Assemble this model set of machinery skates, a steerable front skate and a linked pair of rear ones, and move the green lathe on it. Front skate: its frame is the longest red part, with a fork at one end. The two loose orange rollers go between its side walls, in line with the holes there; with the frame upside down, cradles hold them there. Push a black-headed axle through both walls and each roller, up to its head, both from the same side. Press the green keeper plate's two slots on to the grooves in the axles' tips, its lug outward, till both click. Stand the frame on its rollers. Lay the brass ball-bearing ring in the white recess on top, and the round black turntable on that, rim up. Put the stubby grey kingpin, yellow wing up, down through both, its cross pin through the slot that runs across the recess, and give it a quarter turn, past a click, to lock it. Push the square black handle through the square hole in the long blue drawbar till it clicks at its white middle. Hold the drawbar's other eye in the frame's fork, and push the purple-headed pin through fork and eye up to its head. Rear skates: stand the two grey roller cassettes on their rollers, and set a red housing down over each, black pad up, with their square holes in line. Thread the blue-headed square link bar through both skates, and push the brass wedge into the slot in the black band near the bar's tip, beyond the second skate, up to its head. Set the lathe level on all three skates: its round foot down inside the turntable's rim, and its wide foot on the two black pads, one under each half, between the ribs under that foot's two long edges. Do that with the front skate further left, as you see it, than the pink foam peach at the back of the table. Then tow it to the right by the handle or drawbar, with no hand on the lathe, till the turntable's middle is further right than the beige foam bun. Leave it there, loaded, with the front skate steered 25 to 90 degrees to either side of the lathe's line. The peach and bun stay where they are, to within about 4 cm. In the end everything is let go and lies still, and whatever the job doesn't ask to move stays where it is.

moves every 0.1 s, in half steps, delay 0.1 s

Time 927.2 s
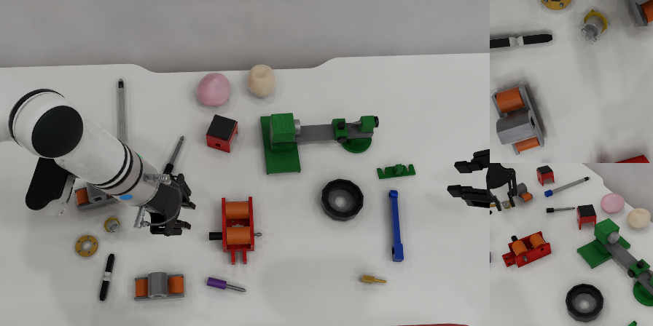C563 R573654320439575527541500591033e625583245 L479676315530595507522485596025e420578272

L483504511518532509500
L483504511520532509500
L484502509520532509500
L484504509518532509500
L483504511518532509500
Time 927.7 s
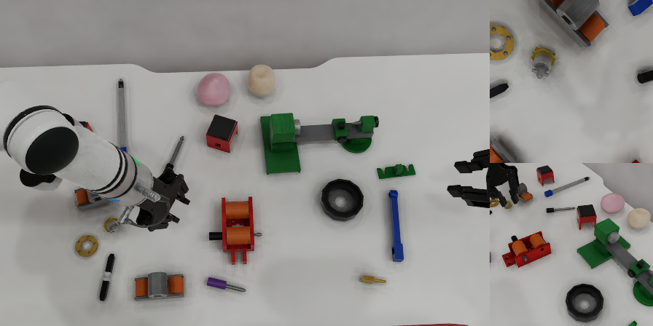C563 R573654320439575527541500591033e625583245 L475676318527595515551473582025e418577271

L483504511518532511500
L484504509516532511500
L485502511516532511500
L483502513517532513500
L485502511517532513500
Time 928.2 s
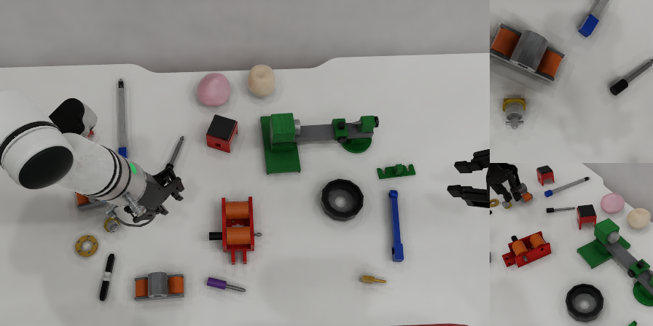C563 R573654320439575527541500591033e625583245 L472676321523595522575468558025e416575271

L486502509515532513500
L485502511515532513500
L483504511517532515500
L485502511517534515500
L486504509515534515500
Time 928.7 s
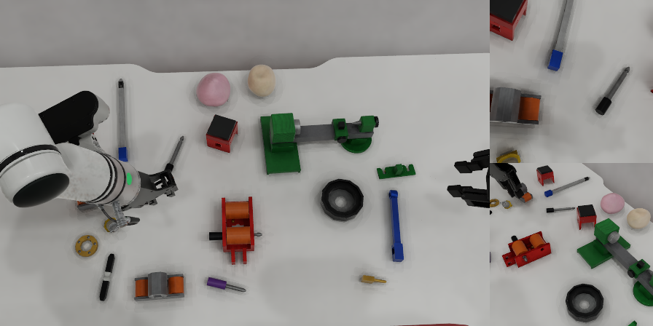C563 R573654320439575527541500591033e625583245 L468677324520593530591471529025e415574270

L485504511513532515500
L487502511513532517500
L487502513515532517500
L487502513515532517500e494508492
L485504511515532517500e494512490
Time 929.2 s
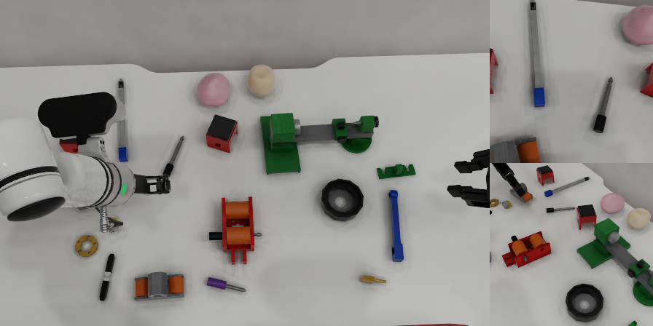C563 R573654320439575527541500591033e625583245 L465677327516591538599485494025e415573271

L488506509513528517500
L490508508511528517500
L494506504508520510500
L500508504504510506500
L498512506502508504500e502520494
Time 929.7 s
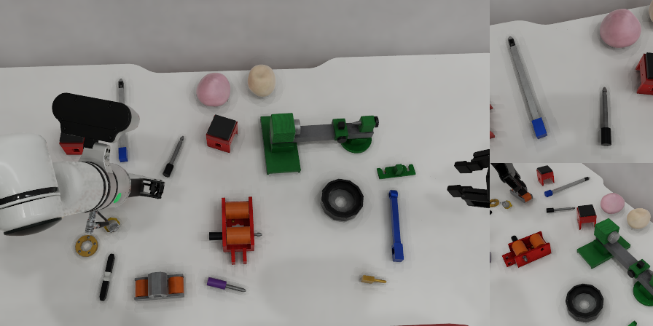C563 R573654320439575527541500591033e625583245 L463678330514589543597497475025e414574270

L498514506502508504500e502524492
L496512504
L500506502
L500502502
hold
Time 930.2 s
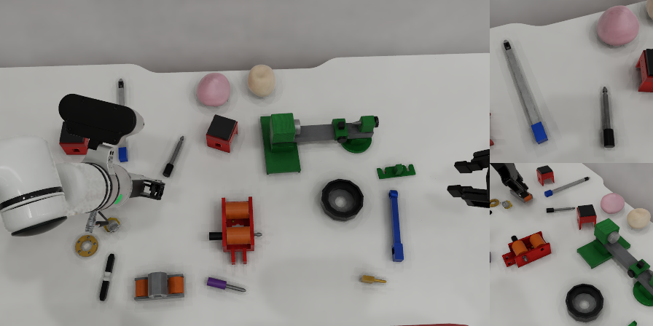C563 R573654320439575527541500591033e625583245 L462680330513589543596499471025e415577269

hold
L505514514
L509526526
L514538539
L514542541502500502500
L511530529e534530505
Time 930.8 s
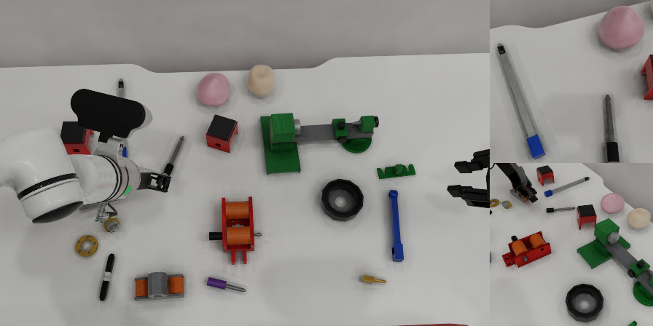C563 R573654320439575527541500591033e625583245 L464686337513589543596500471025e420580271

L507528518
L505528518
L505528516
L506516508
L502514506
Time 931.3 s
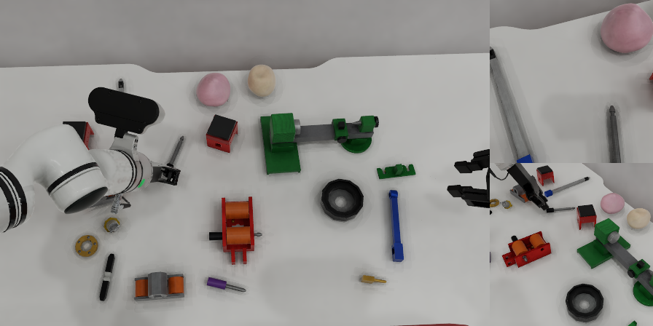C563 R573654320439575527541500591033e625583245 L466692342513589544596500471025e428586273

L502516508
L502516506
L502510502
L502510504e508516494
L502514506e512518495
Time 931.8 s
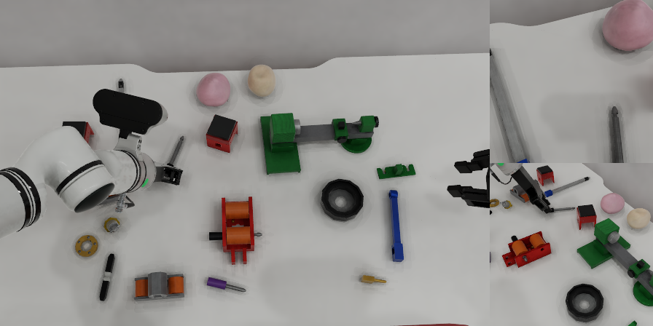C563 R573654320439575527541500591033e625583245 L466695344513589544596501471025e431588273

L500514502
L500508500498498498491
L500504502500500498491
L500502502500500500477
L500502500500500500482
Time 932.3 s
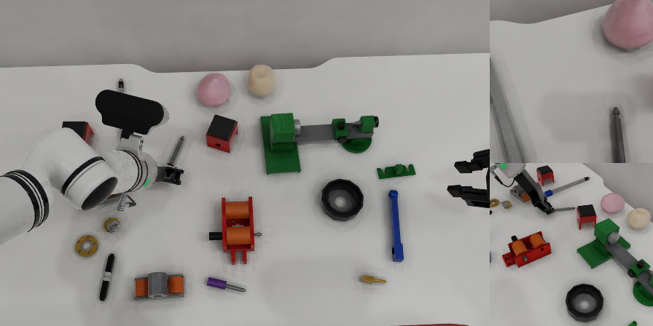C563 R573654320439575527541500591033e625583245 L467697344513589544596500471015e433590272

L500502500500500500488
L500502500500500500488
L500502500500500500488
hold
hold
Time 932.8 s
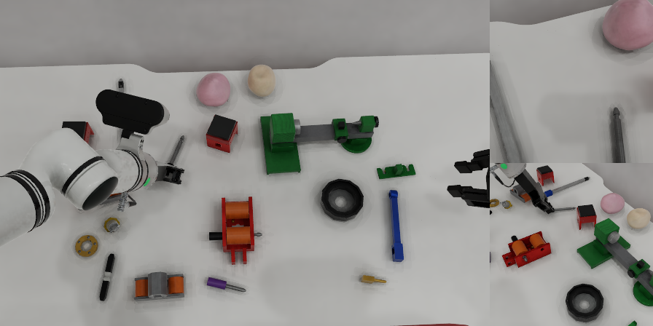C563 R573654320439575527541500591033e625583245 L467697345514589544596500471012e433590272

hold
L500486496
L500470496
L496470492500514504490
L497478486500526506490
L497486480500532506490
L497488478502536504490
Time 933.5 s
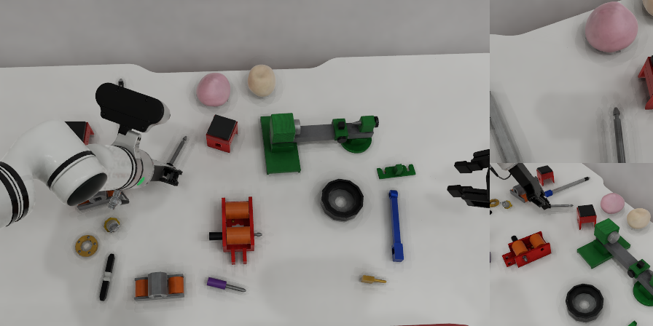C563 R573654320439575527541500591033e625583245 L467692342517589541591502459012e428586273

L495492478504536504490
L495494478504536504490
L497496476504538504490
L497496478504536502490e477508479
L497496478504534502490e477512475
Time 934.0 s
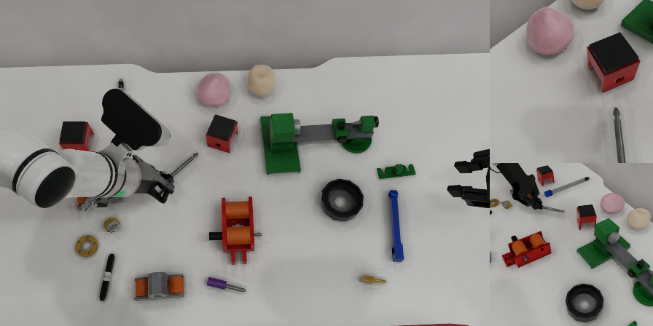C563 R573654320439575527541500591033e625583245 L467690336527589537570508429012e422583271

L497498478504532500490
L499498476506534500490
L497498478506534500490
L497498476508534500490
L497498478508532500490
